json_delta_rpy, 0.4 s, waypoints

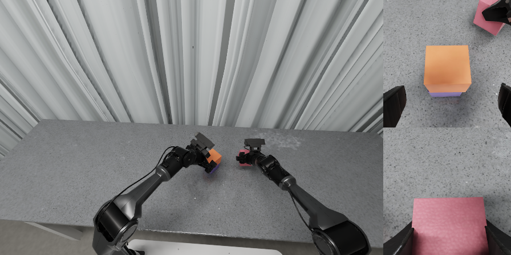R 433 -192 92, 67 7 -73, 7 -100 -3, 54. L 369 17 157, 46 -51 -73, -73 -68 1, 98. Camera -52 62 780, 70 4 -71, 5 -100 0

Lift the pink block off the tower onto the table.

{"right": {"position": {"x": 5.7, "y": -9.7, "z": -12.0}, "rotation": {"roll": -1.8, "pitch": -0.3, "yaw": -0.8}, "grip": 0.42}, "left": {"position": {"x": -0.3, "y": -0.2, "z": -0.4}, "grip": 1.00}}
